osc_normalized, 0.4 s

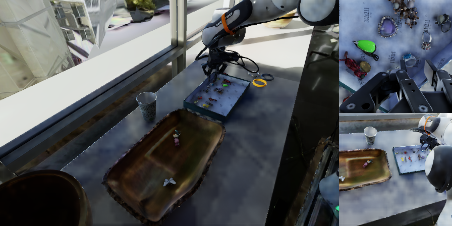R 661 -220 46, 2 1 -100, 65 76 2, 33. Camera 203 568 574, 54 -53 -66, -72 -69 -4

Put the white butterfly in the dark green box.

[-0.079, 0.214, 0.167, -0.004, 0.002, 0.067, -0.31]
